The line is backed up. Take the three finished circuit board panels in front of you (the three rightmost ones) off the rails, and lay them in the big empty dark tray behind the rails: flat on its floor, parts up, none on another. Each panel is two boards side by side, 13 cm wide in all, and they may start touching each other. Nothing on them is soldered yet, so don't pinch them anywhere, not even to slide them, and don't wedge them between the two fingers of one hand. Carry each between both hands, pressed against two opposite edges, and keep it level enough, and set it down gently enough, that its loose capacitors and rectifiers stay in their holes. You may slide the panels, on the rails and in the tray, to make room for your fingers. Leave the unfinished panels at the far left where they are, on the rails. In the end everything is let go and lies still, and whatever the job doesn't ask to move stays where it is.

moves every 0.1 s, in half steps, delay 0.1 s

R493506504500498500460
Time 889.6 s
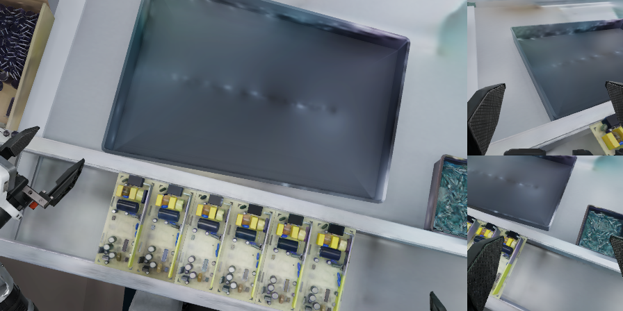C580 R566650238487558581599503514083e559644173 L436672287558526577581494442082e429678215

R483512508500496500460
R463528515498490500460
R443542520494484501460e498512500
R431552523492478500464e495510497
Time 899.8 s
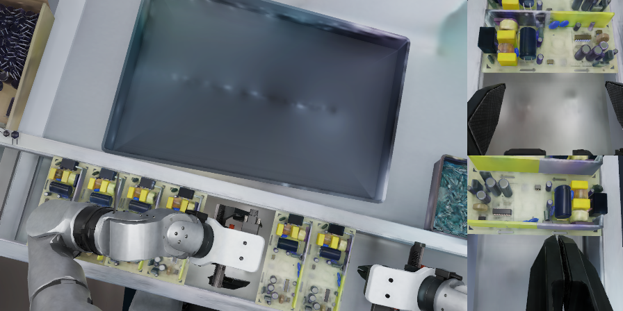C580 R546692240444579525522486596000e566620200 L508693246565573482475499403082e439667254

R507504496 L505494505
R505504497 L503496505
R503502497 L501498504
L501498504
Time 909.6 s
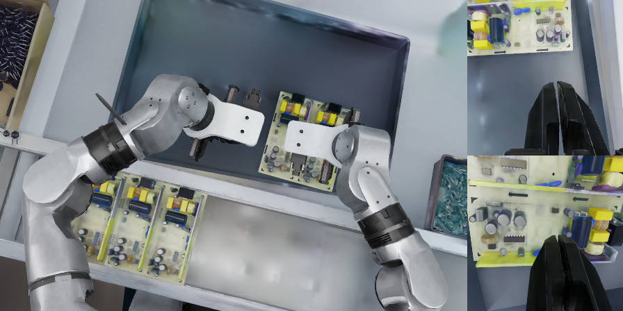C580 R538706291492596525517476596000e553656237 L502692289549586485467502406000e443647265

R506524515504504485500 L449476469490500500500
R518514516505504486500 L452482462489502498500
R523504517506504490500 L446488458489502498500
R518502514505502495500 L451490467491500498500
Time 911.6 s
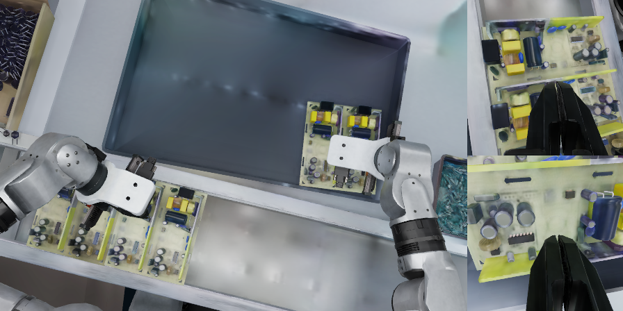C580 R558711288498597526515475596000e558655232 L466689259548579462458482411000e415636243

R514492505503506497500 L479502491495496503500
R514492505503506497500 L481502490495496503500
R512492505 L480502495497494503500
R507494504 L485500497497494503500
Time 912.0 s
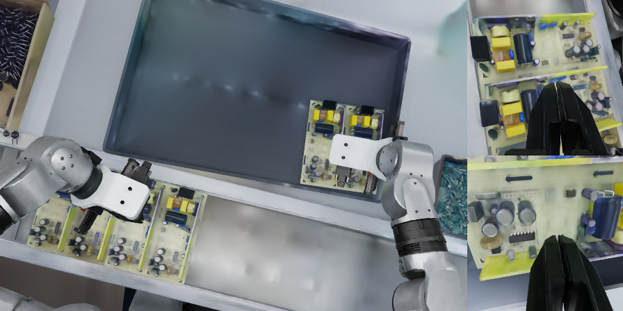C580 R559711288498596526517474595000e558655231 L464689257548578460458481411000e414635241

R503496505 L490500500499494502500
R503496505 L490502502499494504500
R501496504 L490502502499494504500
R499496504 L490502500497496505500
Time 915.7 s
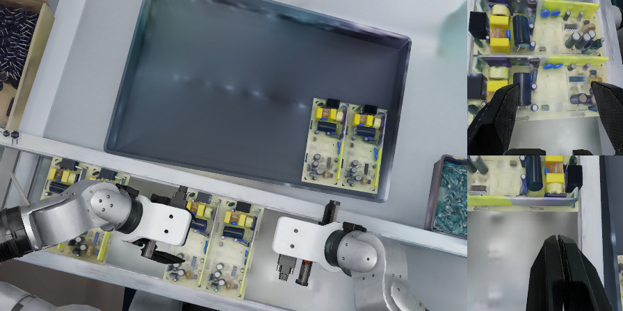C580 R515692253443579522523489597000e565659208 L481692251563573474473489404074e415640242

R473502474495498512500 L483488514511500493508
R481502480496498509500 L485492514511500495500
R483502481496498507500 L482494513509500496500
R484502483496498507500 L488494511509500496500
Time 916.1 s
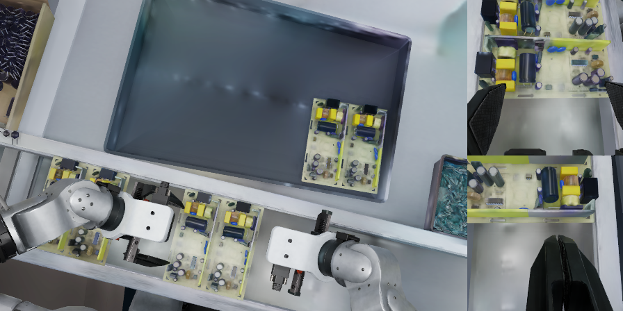C580 R513692251441578522523490597000e565660207 L477690254565573478474493404081e413634239

R486502483495498505500 L490496509507500496500
R488504484495498505500 L495498505506500499500
R488504486495498505500 L495500505
R491504488495498505500e503494497 L491500504506500499500
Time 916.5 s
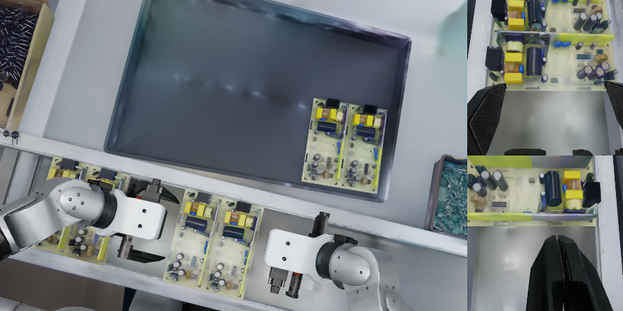C580 R512692250441577522523490597000e565660206 L476690255566572480475496403081e413632238

R491502488495498505500e504492499 L487500505506500499500
R490504486493498504500 L491500504
R492504492
R497502495
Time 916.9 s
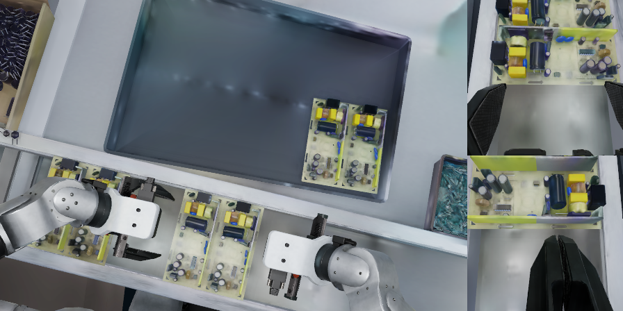C580 R511692249439577520523493597000e565659206 L474690256567573482476498403081e413631237

hold
hold
hold
hold
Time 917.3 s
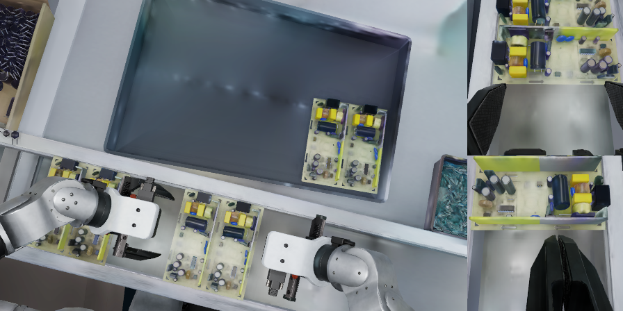C580 R511692249439576520523493597000e565659206 L474690256566573482476499403081e413631237

R500516500 L499516494
R498532499 L498534490501500504500
R498558500 L496558483502500508500
R496572501 L493572481503500512500
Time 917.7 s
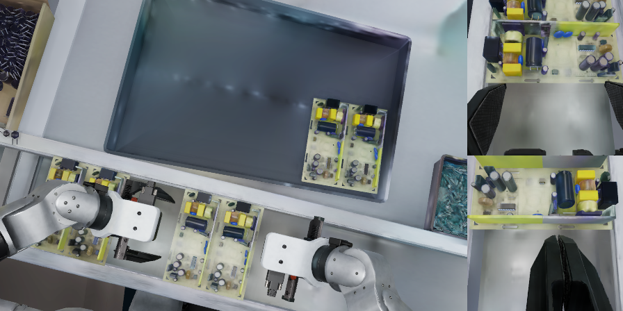C580 R510697248438576519523494597000e565660205 L474694255565574483475499403081e413634237

R498556500 L492556483502500508500
R496546501 L491546490504500507500
R494540501 L491544490502500508500
R490530500 L503530489
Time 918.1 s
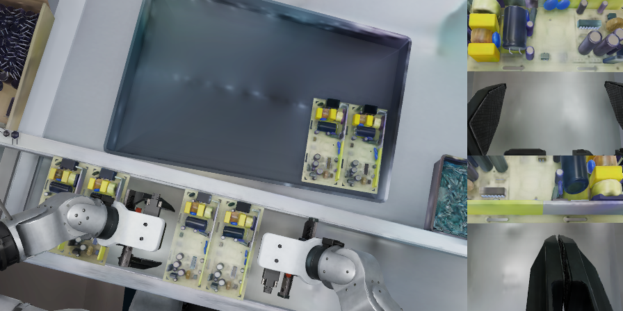C580 R509706249438576520523494597000e563663204 L473704252562576483475499403081e413639238

R488516501 L506516492
R486506501 L511504493
R484504504 L518500491
R482496502502498501500 L520496491501502496500
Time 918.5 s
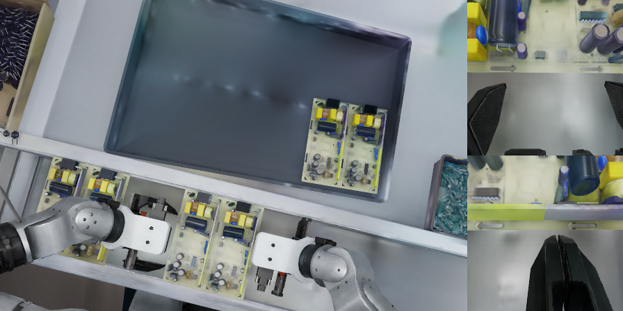C580 R507708249439577519523494597000e562665204 L474706251561578484476499403081e413642238

R478490503505496505500 L524490490501504494500
R478486501506496507500 L526486488500506490500
R471484501504494509500 L529482485497506488500
R473476500504494509500 L527474485499506488500
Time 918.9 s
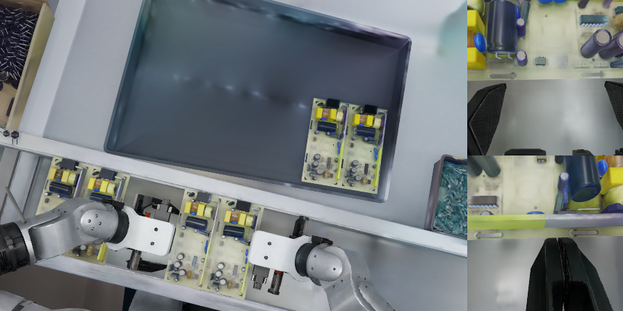C580 R507708250440577520524493597000e561665205 L475706251560578484475499403081e413642239

R477468499504492507500 L527464485499506488500
R479456499506492509500 L528452487497506488500
R480448501506492509500 L528444489497506486500
R480450503506494509500 L527446491497506486500
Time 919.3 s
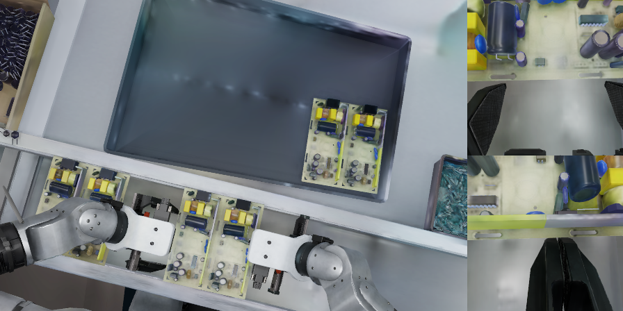C580 R507705250440577521524493597000e561665206 L475703252560579485476500403081e413640239

R480454503504494507500 L527450493499506486500
R482468502504494507500 L529462491499506486500
R481478498502492508500 L528472489499506488500
R480486495502492510500 L526478488499506488500
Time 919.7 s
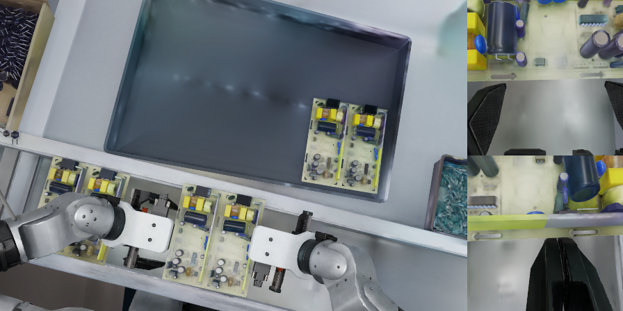C580 R507700251441577522525492597000e562664208 L475698252560579485476499403081e413637238

R481486497502492510500 L526480488499508488500
R479486497504492509500 L526480488499508486500
R481486497504492507500 L526480488499508486500
R479486497504492507500 L526480488499506486500
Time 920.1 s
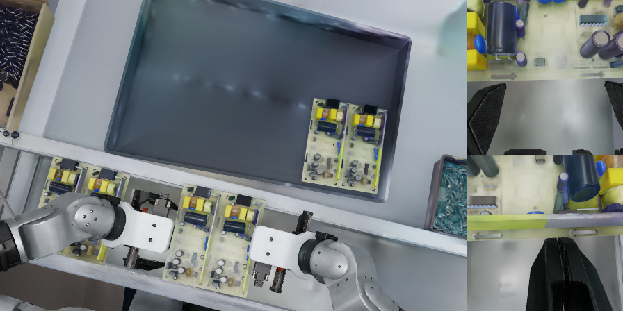C580 R507700251440577521525492597000e562664209 L475698252560579485476499403081e413637239

R481486497504492507500 L526480488499506486500
R481488497504492507500 L526480488499506486500
R479488497504492509500 L526480488499508488500
R479488497504492509500 L526482488499508488500
R479488497504492509500 L526482488499508488500
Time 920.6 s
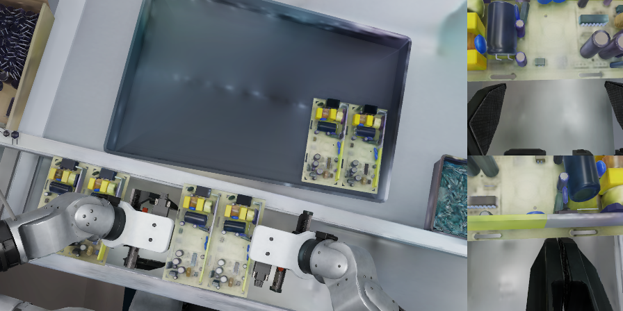C580 R507700251440577521524492597000e562664209 L475698253559579485476499403081e413637239

R481488497504492507500 L526482488499506486500
R480488495504492507500 L526480488499506486500
R481488497504492507500 L526480488499506486500
R479486497504492507500 L526480488499508486500
R479486497504492507500 L526480488499508486500
R481486505504492507500 L528480497501508487500
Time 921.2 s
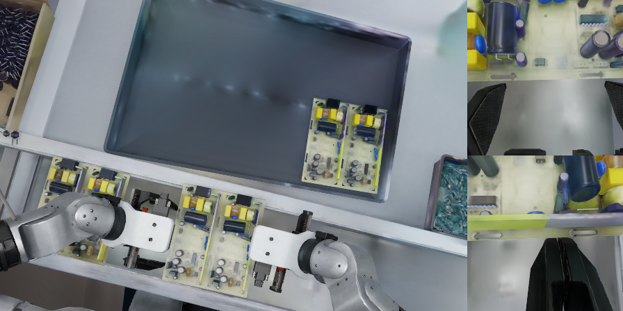C580 R507700251440578521524492597000e562664209 L475698253560579484476499403081e413637239

R481484515506492507500 L528478505501508487500
R484482537510492506500 L533476525502506489500
R484480551512492505500 L534474539500508492500
R486478567513492503500 L537474557501506494500
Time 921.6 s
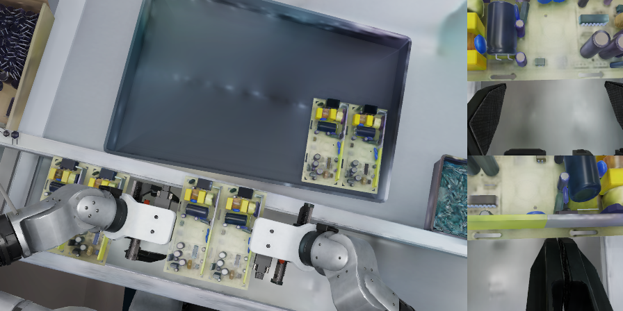C580 R508699256442578522524491597000e562663212 L476697257559580485476500403081e414638240

R484476576515490503500 L538474563501508494500
R480480552512488505500 L533478541502508491500
R478482553512488505500 L535478543504510491500
R475480560514486505500 L539478550504512493500
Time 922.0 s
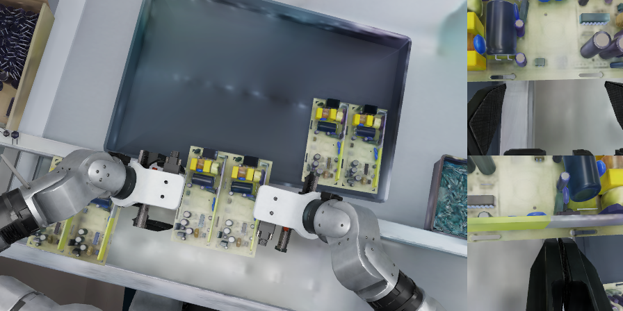C580 R510698268444579525524486596000e560662221 L478696268556581485477498403081e418644247

R478480555513490503500 L540478544504510491500
R474482554514486505500 L537482542502510493500
R472482562514486505500 L540482552504510493500
R473480560515486504500 L541480550506512492500
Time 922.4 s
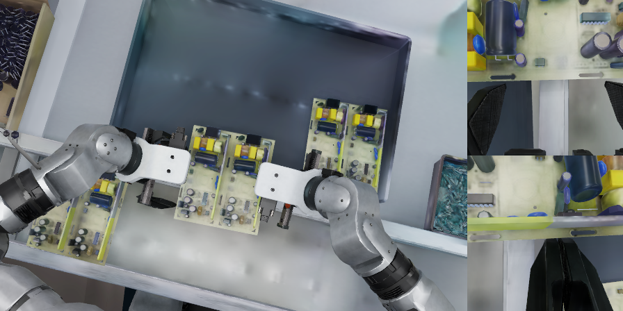C580 R512698277447580529524481595000e558661226 L479696278554583487478499403081e421647251

R469480559514486505500 L541480552506512492500
R469480567515484503500 L545480559506514492500
R469478567515486503500 L547480558506512492500
R465482560515484504500 L546480553506512492500
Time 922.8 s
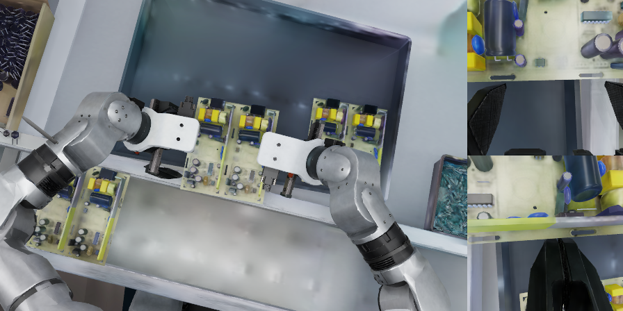C580 R514697291451580534524475594000e554659233 L481697291552585488479499402081e430649258

R463482559514484505500 L547480550506514492500
R462488557514484505500 L549486548508514490500
R460494549514484505500 L549494540508514490500
R455508527512484507500 L546506522507514488500
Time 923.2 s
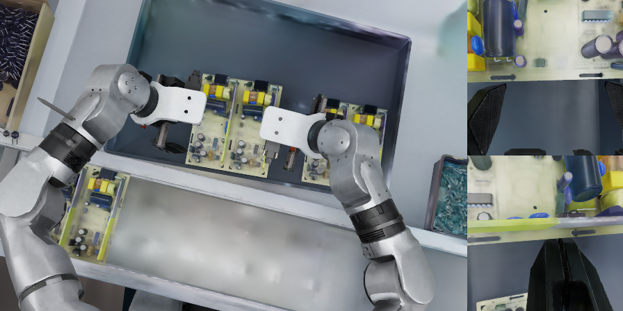C580 R516700300452580536523472593000e549658238 L482699299550586489479499402081e437651262

R452516516510484508500 L546514509507514488500
R450530508511484510500 L546528501507514486500
R450544504509484510500 L549542496505514486500
R450538504509484510500 L548534494505514486500
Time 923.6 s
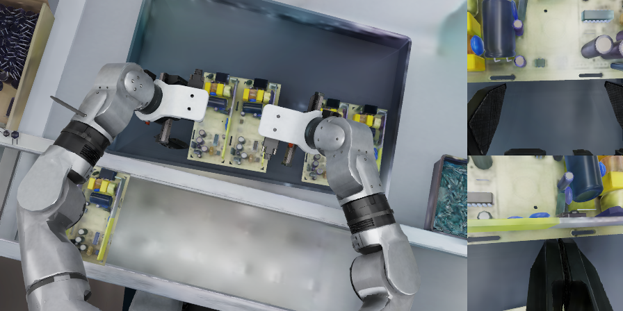C580 R516708302452580537524471593000e545659240 L482708301549586489479499402081e442654263

R450524506508484508500 L547520497507514486500
R460506504508486506500 L537504499507512488500
R472498503507488504500 L529498501506510490500
R495504495502494500500 L509502502503506497500
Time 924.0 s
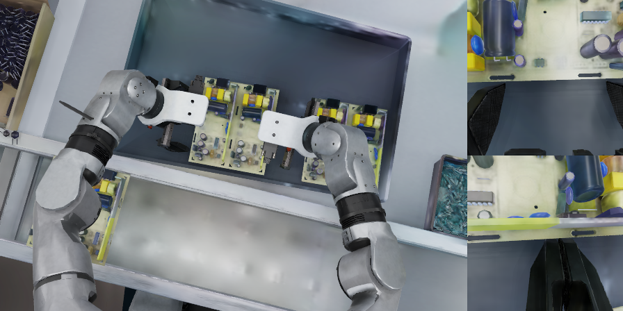C580 R516713302451579537522470593000e543661240 L482712302551586489478501403082e446656263

R514512488497498497500 L488506503502502501500
R518508487 L484504502
R516504488 L486500501
R510500489 L488496501
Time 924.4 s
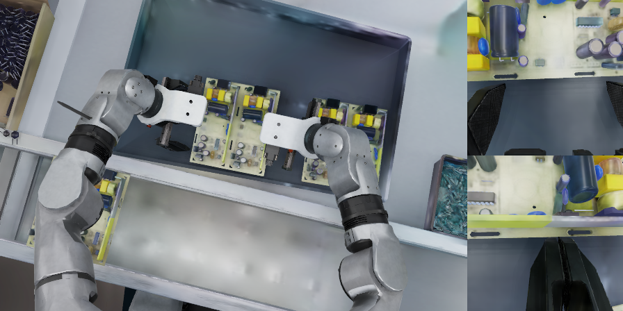C580 R517713302451578538521469593000e544661240 L482712302552585490476503403082e446656263

R502498493 L492492500
R497492497502500500500 L494472499
R492484500507502502500 L500450498
R481484505511502502500 L499432496
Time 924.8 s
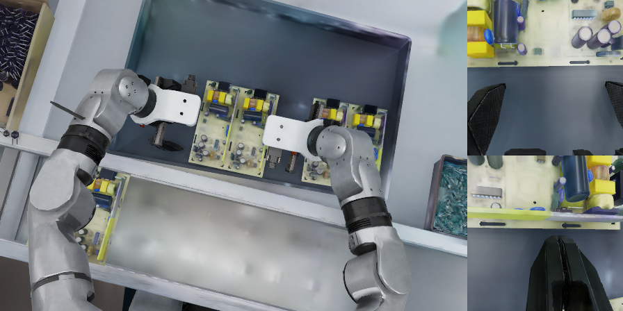C580 R517713300451579537521469593000e545661239 L479710302549586490477502403082e443655263

R468484512511502502500 L505422495
R445488520512502499500 L494424493
R427492522512502497500 L483432490501502498500
R415492523512500497500 L465442482
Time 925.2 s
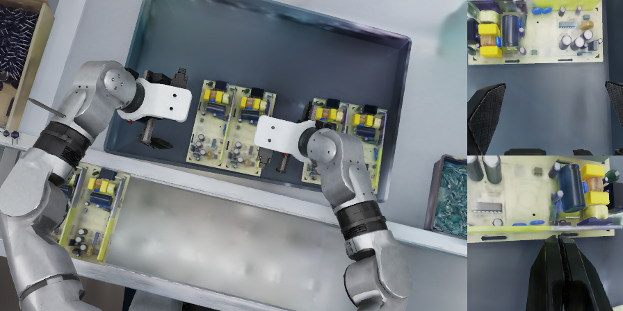C580 R511712302453577543524464590000e543663239 L474699300548587490477501403082e434650261

R409490524510498498500 L453450476502502500500
R427492520510500498500 L458458479
R435494522509502496500 L458462479502502500500
R431494523509502496500 L451464477502504501500
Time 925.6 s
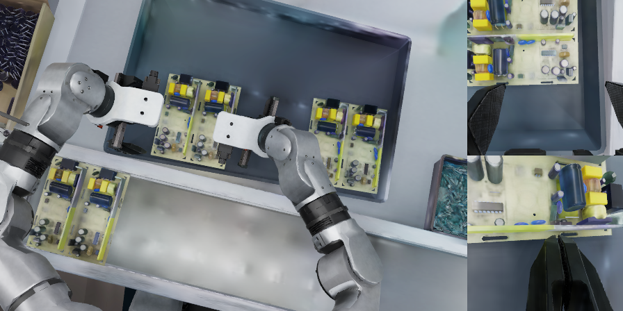C580 R498712305454575547525460588000e534664242 L464694296546588489477500403082e426645256

R433492521507500496500 L454468478
R434492518507498496500 L457476477502504500500
R436494518507498496500 L457482476
R452494514505500497500 L448484474504502499500
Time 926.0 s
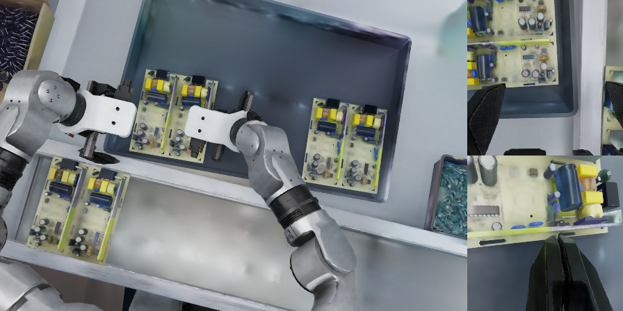C580 R486711308456575550525457587000e526662244 L453691291542590488477498403082e421641251

R465492507 L450486473504502499500
R494466493503494503500 L450486473504502499500
R514446480502492508500 L450488473504502499500
R512426464499486513500 L451488475
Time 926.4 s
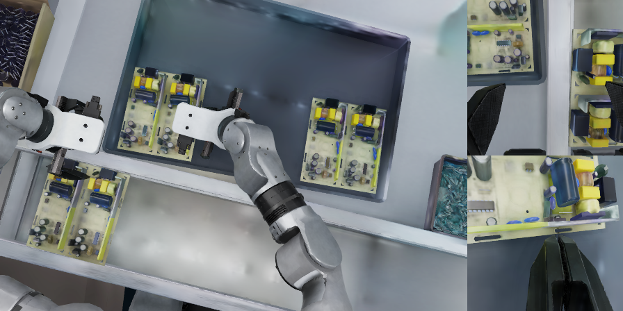C580 R486710308456575550526457587000e524661245 L444691285540591487476497403082e417638246

R508422455496486515500 L453490476506502499500
R498438466497490513500e534510486 L468490487506500499500
R482454461495492514500e517514484 L468490485
R476462461497492513500 L460494479504498499500
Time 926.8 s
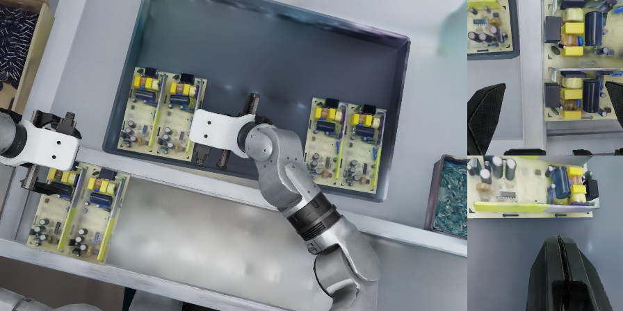C580 R488700301447573544524463590000e536664241 L435691280539591487474497403082e414634241

R463464449493492514500 L451494477504498501500
R453472442491494515500 L458494481
R449478444491494513500 L468494487504500499500
R442478440491494513500 L471494491
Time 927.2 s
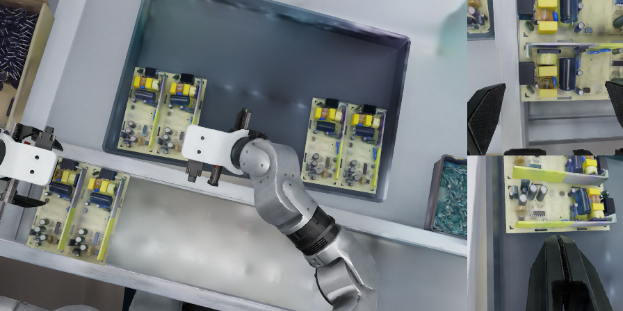C580 R482697292441571539524469592000e536667239 L427691275538592487474497403082e413632238

R442482438489494513500 L473494490504498501500
R436484433489494513500 L470494489
R456488455492496510500 L478494495
R454488454492496508500 L483496496
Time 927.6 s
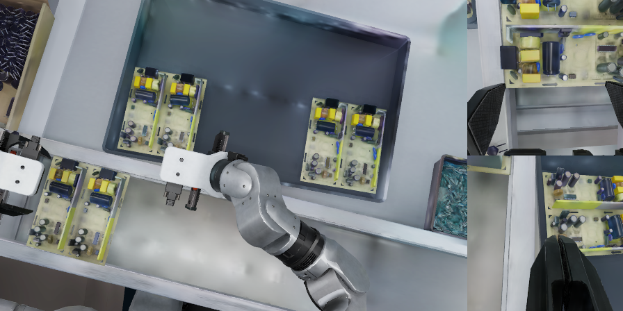C580 R474695282436569533524477594000e533670237 L424691272537592487473498404082e413631237

R448490449492498508500 L480496495502496501500
R437488435490496511500 L477496491
R456490453494498508500 L481494498
R461492460494498508500 L484494500
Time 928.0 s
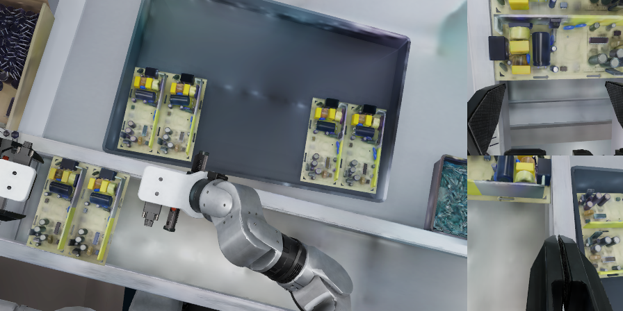C580 R465694272431567528524485596000e527673235 L421691270537592488474498404082e413631236

R462492464496498507500 L485496499
R460490462496496507500 L486498495
R466492469497496505500 L487496497
R472494476497498505500 L490496500
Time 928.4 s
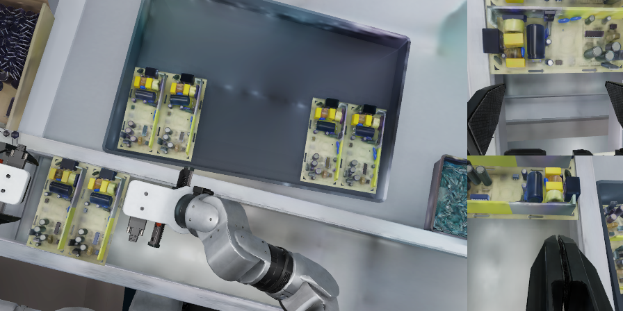C580 R460693267429566525524490597000e524674233 L419692269537592488473498404082e413631236

R479494480 L490494502
R482492484 L492496502
R482492486500498502500 L492496500
R482492486 L492496502500496502500
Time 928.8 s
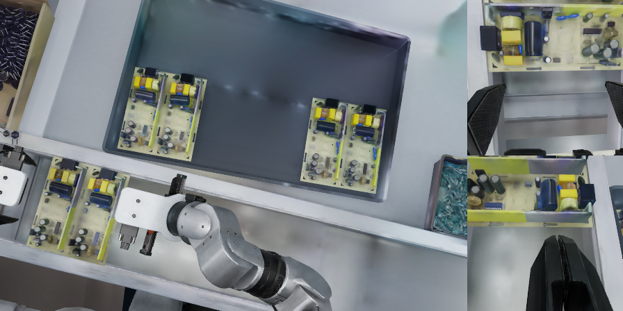C580 R457693264428566523524492597000e521675232 L418691269537592488474498404082e413631236

R483494488499498504500 L492496500
R482494486 L492496502
R482492486 L490496502
R487494489 L492496502
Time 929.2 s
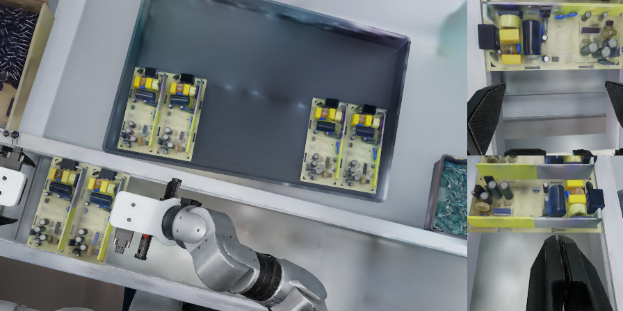C580 R455693262428565522524494597000e520675231 L418691269537592488474498404082e413631236

R490494494 L494496501
R491494496 L497496503
R491492496 L497496503
R491492496 L497496503
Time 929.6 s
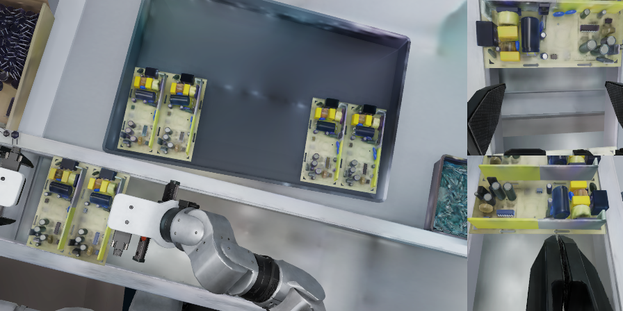C580 R455693262428565522524494597000e519675231 L418691269537592488474498403082e413631236

R493494496 L497498503
R495496497
R498496499
hold
